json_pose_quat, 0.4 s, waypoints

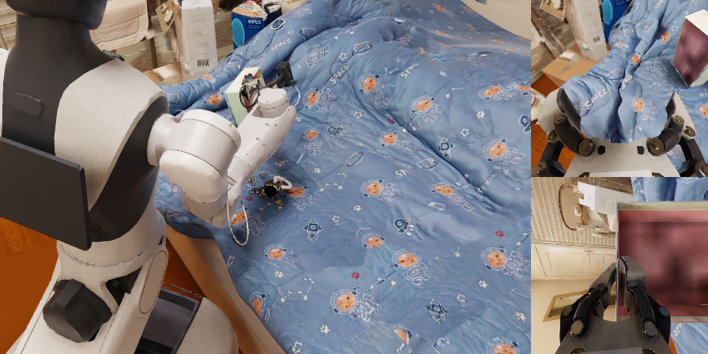R 602 -51 216, 71 67 -20, 1 -29 -96, 2. L 456 230 216, 95 -17 -25, -17 -99 3, 126. Camera -601 -613 1041, 68 28 -67, 38 -93 0
{"right": {"position": [0.602, -0.051, 0.216], "rotation": [0.552, -0.739, 0.228, -0.312], "gripper": 0.002}, "left": {"position": [0.456, 0.230, 0.216], "rotation": [0.063, 0.788, -0.057, 0.610], "gripper": 0.126}}

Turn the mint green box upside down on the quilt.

{"right": {"position": [0.593, -0.053, 0.210], "rotation": [0.656, -0.659, 0.257, -0.264], "gripper": 0.000}}
